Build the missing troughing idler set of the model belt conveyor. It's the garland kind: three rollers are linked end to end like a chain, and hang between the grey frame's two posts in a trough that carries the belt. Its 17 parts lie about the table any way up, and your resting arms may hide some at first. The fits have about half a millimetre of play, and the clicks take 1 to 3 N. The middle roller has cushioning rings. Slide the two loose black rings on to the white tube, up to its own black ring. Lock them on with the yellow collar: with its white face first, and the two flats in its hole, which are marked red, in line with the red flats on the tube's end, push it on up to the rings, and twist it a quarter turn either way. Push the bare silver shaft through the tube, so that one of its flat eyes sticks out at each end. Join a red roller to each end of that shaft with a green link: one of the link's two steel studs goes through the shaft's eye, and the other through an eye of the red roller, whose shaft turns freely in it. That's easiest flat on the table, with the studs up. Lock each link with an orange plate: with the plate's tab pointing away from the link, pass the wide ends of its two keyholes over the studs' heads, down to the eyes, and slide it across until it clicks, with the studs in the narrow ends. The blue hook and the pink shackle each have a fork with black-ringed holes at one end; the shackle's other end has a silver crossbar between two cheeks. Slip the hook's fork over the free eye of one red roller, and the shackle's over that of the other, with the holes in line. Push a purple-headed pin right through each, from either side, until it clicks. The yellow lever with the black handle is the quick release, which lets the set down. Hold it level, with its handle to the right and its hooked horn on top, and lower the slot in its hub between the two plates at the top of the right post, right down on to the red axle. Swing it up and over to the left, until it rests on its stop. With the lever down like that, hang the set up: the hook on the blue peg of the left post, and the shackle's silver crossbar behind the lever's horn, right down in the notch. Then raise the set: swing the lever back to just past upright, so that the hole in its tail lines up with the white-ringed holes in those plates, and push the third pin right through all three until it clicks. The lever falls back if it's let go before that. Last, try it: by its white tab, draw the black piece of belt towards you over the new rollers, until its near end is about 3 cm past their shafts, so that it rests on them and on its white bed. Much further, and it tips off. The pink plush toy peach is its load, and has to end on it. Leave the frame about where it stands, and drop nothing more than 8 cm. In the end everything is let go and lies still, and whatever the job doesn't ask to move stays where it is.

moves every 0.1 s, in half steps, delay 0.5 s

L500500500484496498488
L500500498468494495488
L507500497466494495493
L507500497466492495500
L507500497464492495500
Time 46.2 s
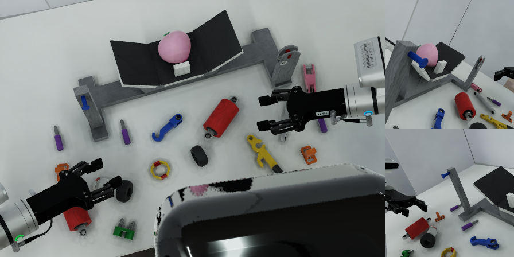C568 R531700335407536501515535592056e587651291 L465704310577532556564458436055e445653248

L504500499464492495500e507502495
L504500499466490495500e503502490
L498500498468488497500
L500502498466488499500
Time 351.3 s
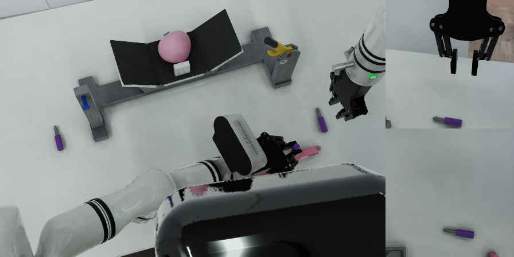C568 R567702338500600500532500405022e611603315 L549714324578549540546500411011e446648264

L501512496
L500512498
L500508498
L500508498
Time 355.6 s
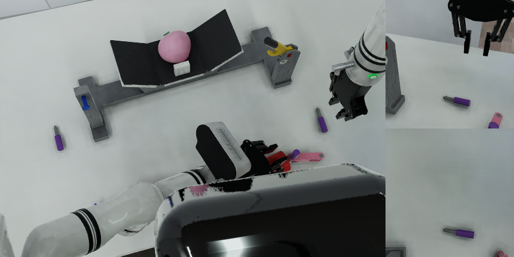C568 R567702338500600500532500405022e611603315 L539716325571552547557498418026e440645266

L436506496492474501500
L440502497496480501500
L436498494498482502500e468514443
L426500495498482502500e466516430
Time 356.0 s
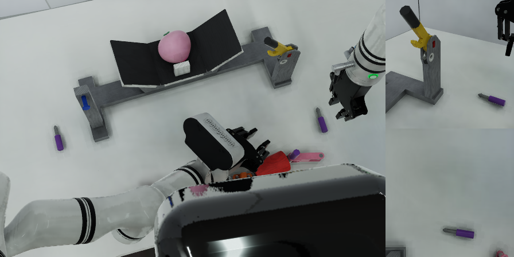C568 R567702338500600500532500405022e611603315 L530714330558556559571500429026e437639273

L455504493496486497500
L456502495498488500500
L444496498500486500500
L425498499500482502500e477504438
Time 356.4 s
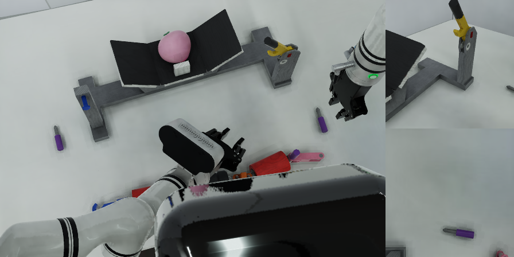C568 R567702338500600500532500405022e611603315 L516714330547559566581501441026e431641265

L456498497500488500500e489508450
L459502492496488497500
L444496496500486500500
L426498497500482502500e487500441
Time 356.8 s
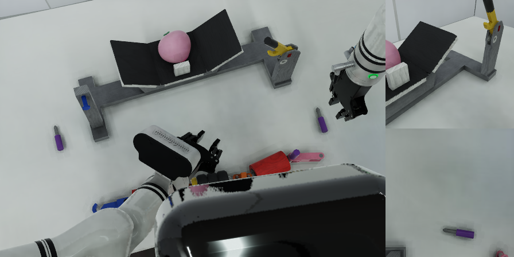C568 R567702338500600500532500405022e611603315 L505715329540560569587499450026e427643255

L458500496500490500500e497504455
L460500494498488498500
L444496498502484498500
L426498497502482500500
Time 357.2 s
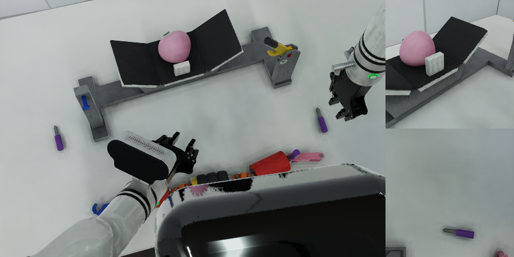C568 R567702338500600500532500405022e611603315 L493714329532560573591500460026e423643246

L458500494500490500500
L460496498500490500500
L446494498502486500500
L428498497502482500500e501496456
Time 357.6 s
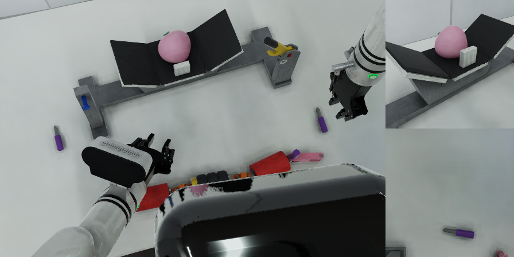C568 R567702338500600500532500405022e611603315 L481714329524560576595500470026e422642238

L460498496500490500500
L458500496502490500500
L444496498504484499500
L428500495502480500500
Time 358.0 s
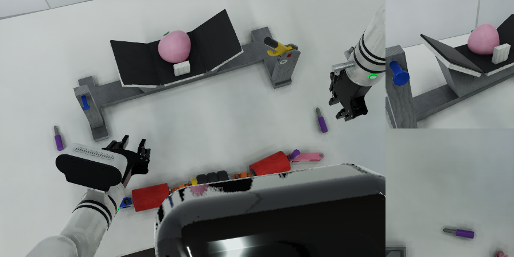C568 R567702338500600500532500405022e611603315 L470714328516560578598501479026e421641231

L462498496500490500500
L460498498504484501500
L442496497506470499500
L460500496504478499500
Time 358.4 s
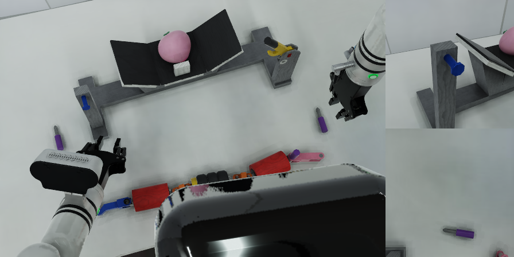C568 R567702338500600500532500405022e611603315 L458715327508559581599502490026e421641225

L482516487506478499500
L479530477508472499500
L493522481504480499500
L500516486504490499500e556516478
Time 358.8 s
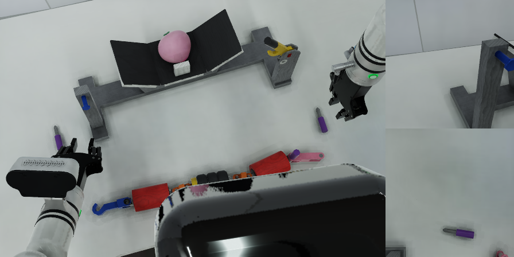C568 R567702338500600500532500405022e611603315 L446715327495557582600502505026e425642219

L496520483506490499500e549512483
L499526478502490500500
L501514490504494501500
L501512492504494499500
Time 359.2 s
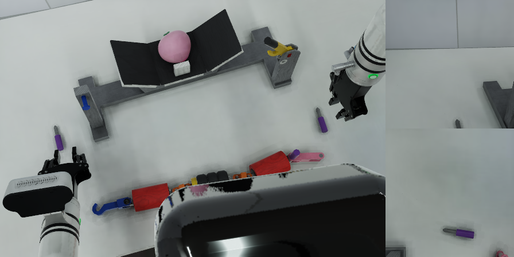C568 R567702338500600500532500405022e611603315 L441719323482554582598502520026e437647213

L499510494
L503506496502496500500
L500504498
L504504499e495502509
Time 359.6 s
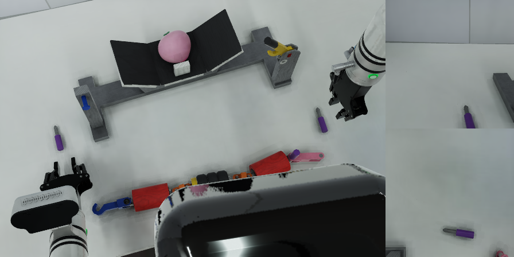C568 R567702338500600500532500405022e611603315 L440724319476552582596500527026e444649211

L498504498502496500500e492502511
L496504497
hold
L504496503
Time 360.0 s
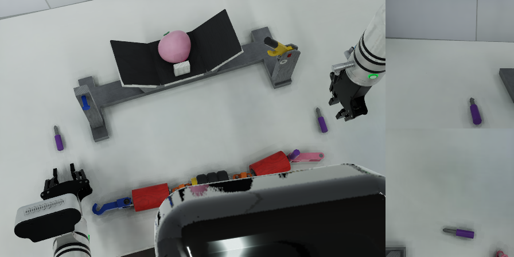C568 R567702338500600500532500405022e611603315 L440727317474551582595500530026e445650212

L503496505
L503496505
L503496505
L503496505
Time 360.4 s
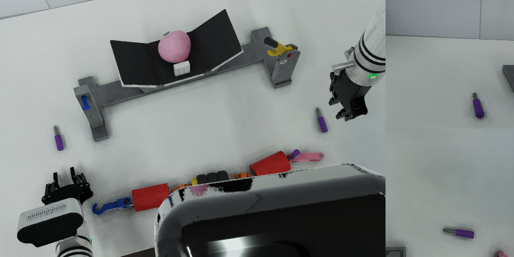C568 R567702338500600500532500405022e611603315 L439728316472551581595501532026e445650213

L503496505
L502496502
L502496502
L502496502
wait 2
L495494518
L491492531
L496492528
L501496522
L497496522
L495494519
L498496516
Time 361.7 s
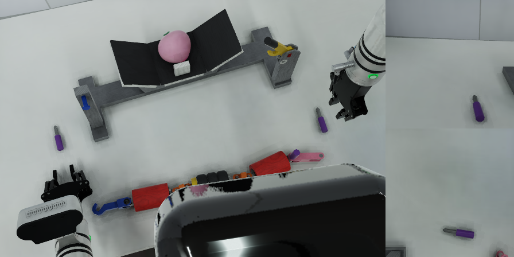C568 R567702338500600500532500405023e611603315 L437727319472551581595501532026e444650214

L500496514e485500518
L500498514e483500518
L494496513
L494496511
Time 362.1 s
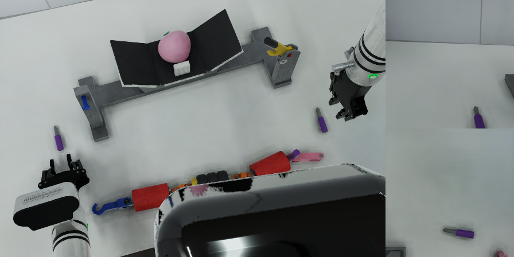C568 R567702338500600500532500405023e611603315 L437726323472551582595501532026e443651217

L497498510
L499498506
hold
hold
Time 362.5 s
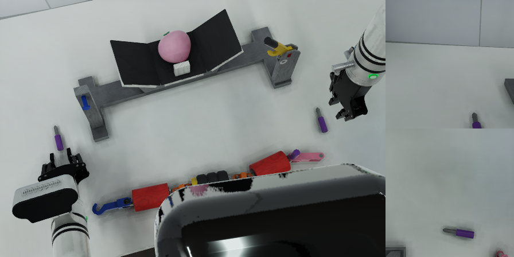C568 R567702338500600500532500405023e611603315 L436725326472551582595500532026e442651219

hold
L496506512
L493512521
L497510522
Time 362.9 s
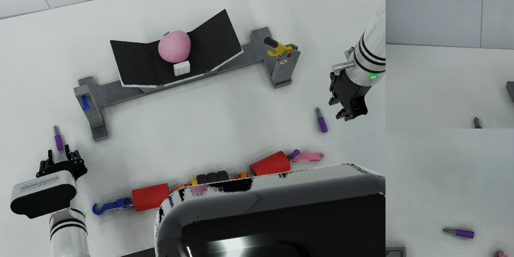C568 R567702338500600500532500405023e611603315 L436725327472551582595500532026e441651221

L501506518
L500504514
L500504512
L500506510e491500521
L500506510e489500523
L497502510
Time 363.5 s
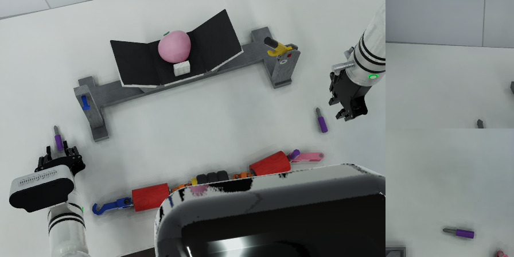C568 R567702338500600500532500405023e611603315 L434728330472551582595500532026e441652224

L497502508
L497504508
L499502506500498500474
L504500503500500500474
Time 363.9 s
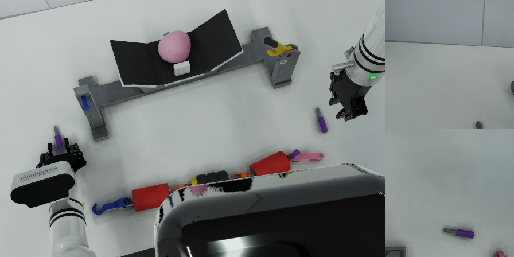C568 R567702338500600500532500405023e611603315 L434729332473551582595500532026e440652227

L504500501500500498487
L502500500500500498490
L500500500500500500490
L500500500500500500490
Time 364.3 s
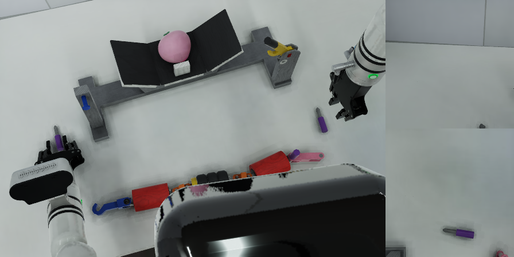C568 R567702338500600500532500405023e611603315 L433729333472551582595501532014e440652229

hold
hold
hold
hold
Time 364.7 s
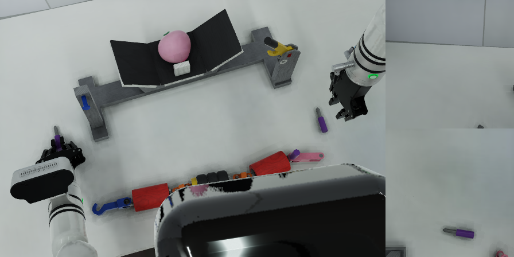C568 R567702338500600500532500405023e611603315 L434729334472551582595500532011e439652228

L505472497497500495490
L509446491491498493490
L513456480482494483490
L519478468473494476490
L525484469472494474490
L526484474471496477490
L526484474471496479490
L526480476473494480490
L528482476471494479490
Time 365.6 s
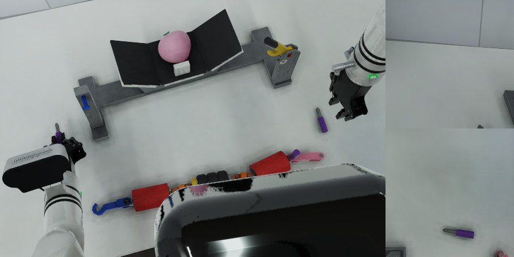C568 R567702338500600500532500405023e611603315 L438720331477563574594495533011e433649227

L530484476471496479490
L530484476470496481490
L528486474470494483490
L530486476470494483490
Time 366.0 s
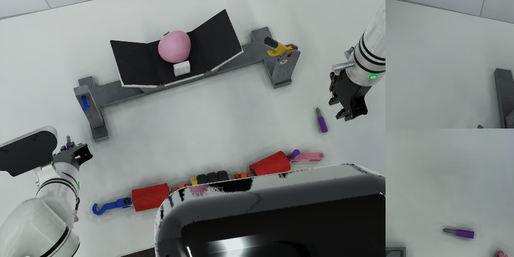C568 R567702338500600500532500405023e611603315 L444717325487580558591487539011e423643235

L530488476468494483490
L532488476468494483490
L532488476470494483490e513492546
L532490474468494485490e518494545
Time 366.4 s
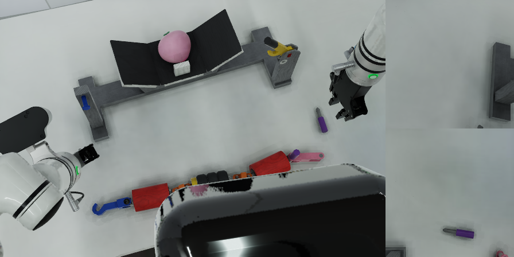C568 R567702338500600500532500405023e611603315 L450714319497592538587483547011e419639246

L536492473468494485490
L538492475468494485490
L536494475468494485490
L536494475468494485490
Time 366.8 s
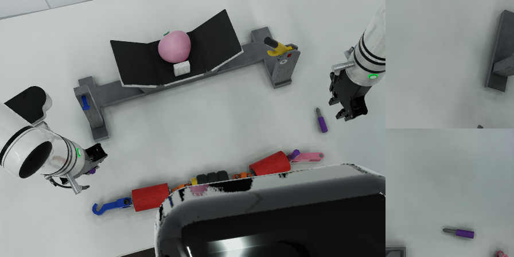C568 R567702338500600500532500405023e611603315 L456712314508598516582484555011e420635257

L532494476469494489490
L524496485481498493490
L520502491487500494490
L516506488487498494490
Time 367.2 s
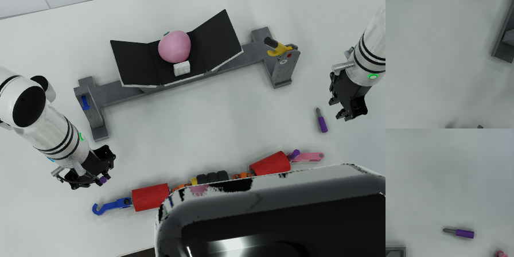C568 R567702338500600500532500405023e611603315 L462711308518598493577490563011e424634267

L516506490486498496490
L513506492488498496490
L511502494494500497490
L507504497
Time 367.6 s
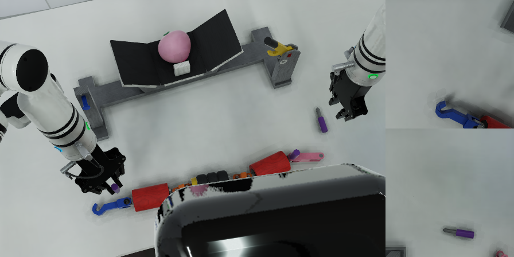C568 R567702338500600500532500405023e611603315 L467710304524594477575497566011e428632273

L504510499
L502512500
L500510500
L500506500
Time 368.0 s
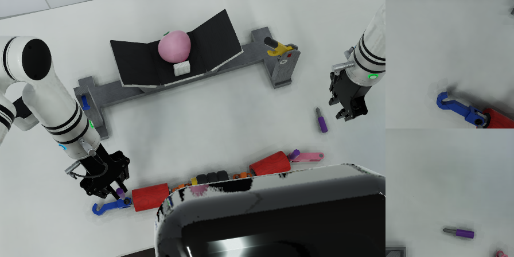C568 R567702338500600500532500405023e611603315 L469712302527592471574500567011e431632276

hold
hold
hold
hold
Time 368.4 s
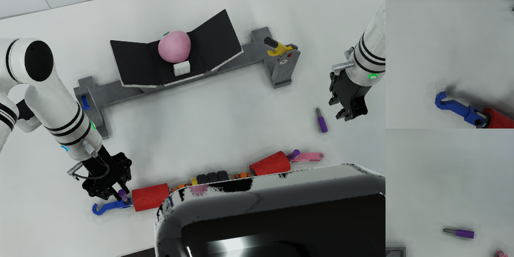C568 R567702338500600500532500405023e611603315 L469713302527592471574500567011e432632276

hold
L502502498
L502504498
L502506498
L500508500
L500510498
L500510498
L500510498
L500512500
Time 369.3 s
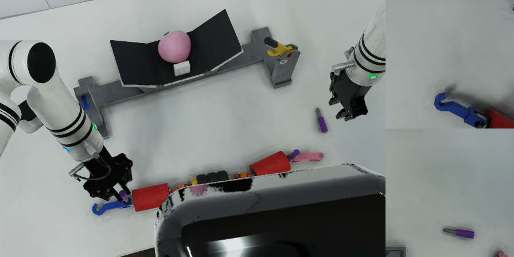C568 R567702338500600500532500405023e611603315 L470714302527592471574500567011e432633276

L500512500
L502506500
L502506500
L500508500
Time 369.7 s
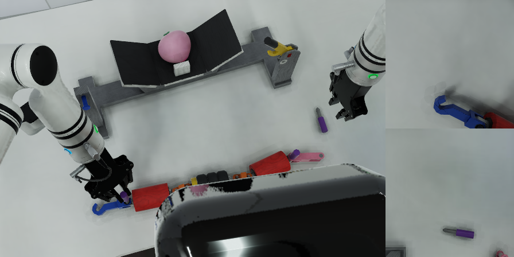C568 R567702338500600500532500405023e611603315 L470716302527592471574500567011e433633276

L500510500
L500506500
L502508500
L502510500
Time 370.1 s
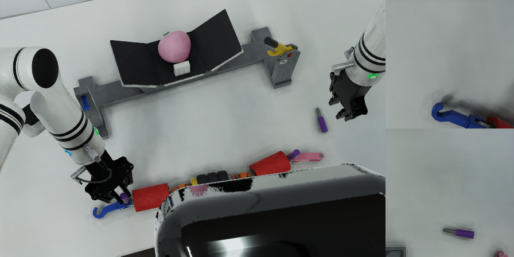C568 R567702338500600500532500405023e611603315 L469718302527592470574500567011e433634276

L502508500
L500508500
L500508500
L500504500
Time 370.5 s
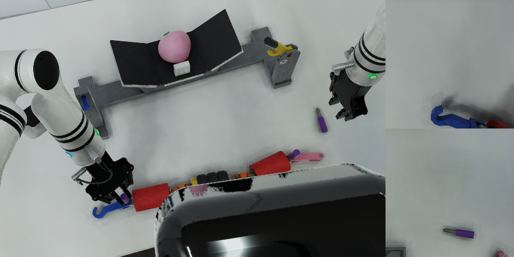C568 R567702338500600500532500405023e611603315 L469720302527592470574500567011e434634276

L500500500
hold
hold
hold
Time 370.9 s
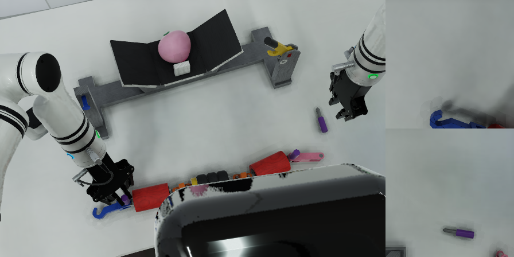C568 R567702338500600500532500405023e612603315 L469721302527592470574500567011e434634276

hold
R496510487500506512500 L500500500500500500514
R489520476498512524500 L498500500500500500511
R496526471496518526500 L491474509500496500508
R492528471496518526500 L483446516500490500500
R493532469494518525500 L484452514502476502508
R493534469494518527500 L489472504504466503508
R490536470494518527500 L491486493502464500505
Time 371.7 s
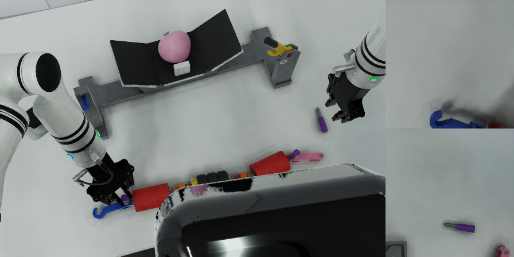C568 R565704336491600500528502404023e615604311 L469721302527592470574500567021e434634276

R489540468492518527500 L489492490502464500500
R487542468492518527500 L489496490502462500500
R487544468490518527500 L489500490500462500500
R491526478494512515500 L491502493500480500500e497518467
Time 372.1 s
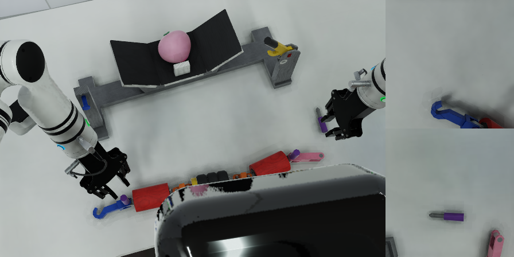C568 R563709331471596499516504401023e624610301 L468713305531592477562499578028e429633273

R493506491497506506500 L491500493500480498500e499518464
L496500489500466498500
L490502484498462498500
L492502487501464494500
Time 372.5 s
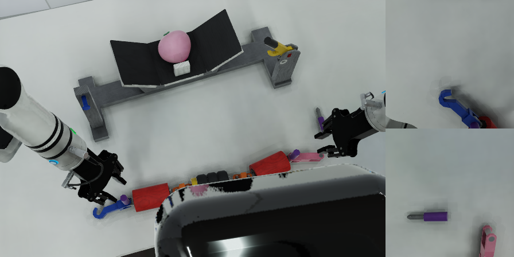C568 R561718325454589499505501400023e628617291 L467711303536592487538498593028e425637263

L494506489501462494500
L494510487499462494500
L495518491499466492500
L495522493497470491500
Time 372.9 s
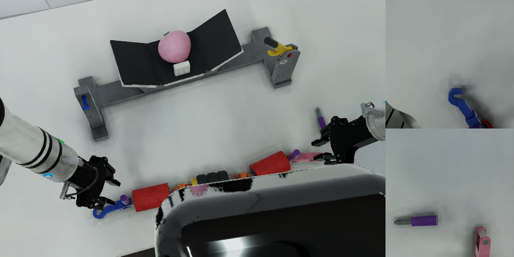C568 R560719324452587499502500400023e628620288 L465711302539592495518498598028e424641254

L499516496497476493500
L500512498499482496500
L500512498501486496500
L498512498500488498500
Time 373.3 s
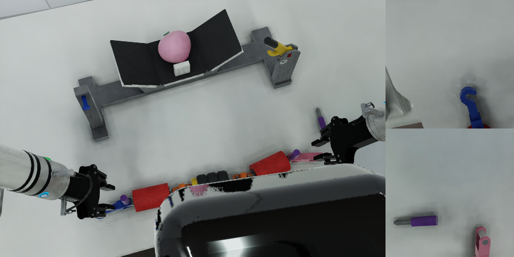C568 R560719324451587499502500400023e628620288 L464713300543590506491497600028e425644243

L498510498498488498500
L500510500499488496500
L500510500501488496500
L500506500500492498500
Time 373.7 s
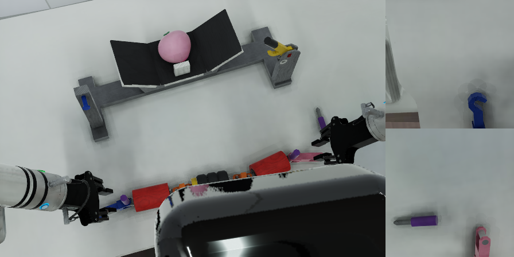C568 R560719324451587499502500400023e628620288 L464716299545588512477499597028e427646237

hold
hold
hold
hold
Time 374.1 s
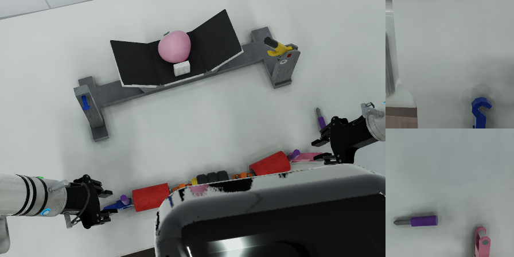C568 R560719324451587499502500400023e628620288 L463719299546588515469500595028e429647234

R494516499 L508516501
R488528500498498500500 L514528504
R482526499 L516526502
R484516502502496500500 L512516504
R490514500 L510514503
R491514503 L508514503
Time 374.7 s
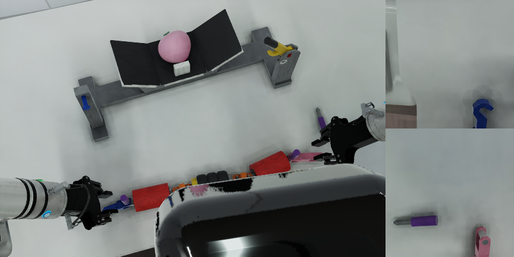C568 R560720324451587499502500400023e627621288 L464720300546588516467500594028e430648234

R491512503 L508512501
R491510503 L508510503
R493508503 L506510503
R494506501 L506508501
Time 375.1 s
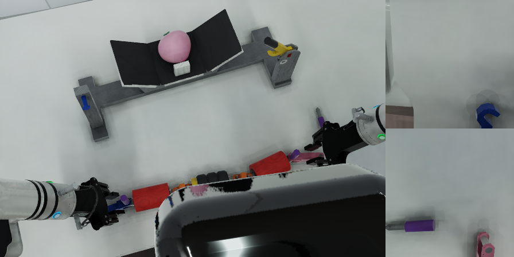C568 R557724323452587498504500400023e625624289 L466724300546587516467500594028e432649234

R496508501 L506506501
R496508501 L506508501
R496504501500500500478 L502506500500502500472
R498502502500500500478 L502502500500502500472
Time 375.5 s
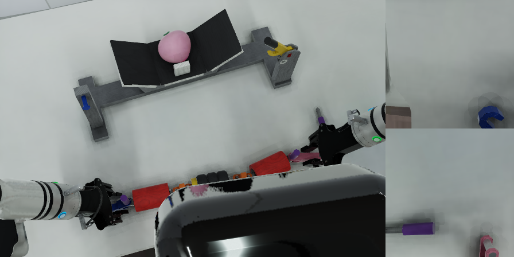C568 R556727324451587498504500400023e624626290 L467727301546587516467500594028e433650235

R500500502500500500488 L502498500500500500485
R498500502500498500489 L500498500500500500486
R498500502500498500489 L500500500500500500486
hold
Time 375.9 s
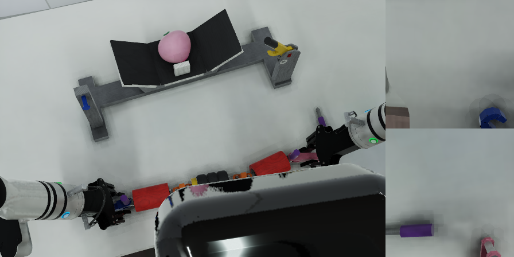C568 R555728323451587498504500400013e623627290 L468728301546587516467500594016e434650235

hold
hold
hold
hold
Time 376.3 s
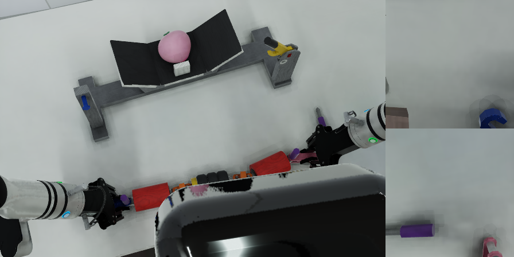C568 R555728324451587498504500400013e622627291 L468728301546588516467500594016e434650235

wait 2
R499498506499486496490 L500498502500508500490
R498496512495470493490 L499498506500516500490
R496496516495464493490 L499496510500518502490
R493494517495466493490 L497494510500518502490
R492490515501472494490 L497490510506516503490
R492486515509476497490 L497488508511512506490
R496480512522484501490 L497482506523508509490
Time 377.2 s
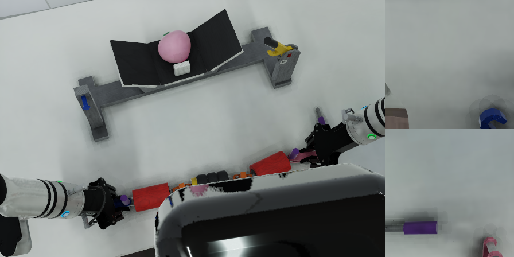C568 R555728325454589491515498401013e619626295 L468728301547588513473500596016e433650237

R498474512533492507490 L497476504533504511490
R505476509535496509490 L496478501533502509490
R508478511533496507490 L496480501533504509490
R504476515534494505490 L495478505533504511490
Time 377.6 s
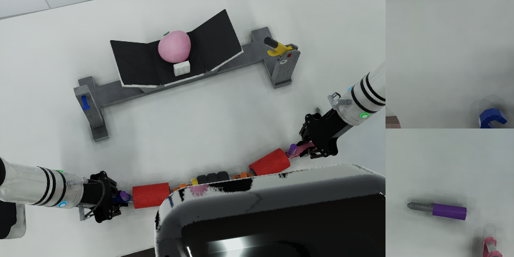C568 R554726327461590482536497407013e615625302 L468726303546588511484496599016e432649239

R504478517536494505490e533502440 L495478505532504513490
R500480516536494505490e528510435 L495480509532504513490
R498482512534494505490 L493482509530504513490
R494478513536492505490 L492480511530504515490
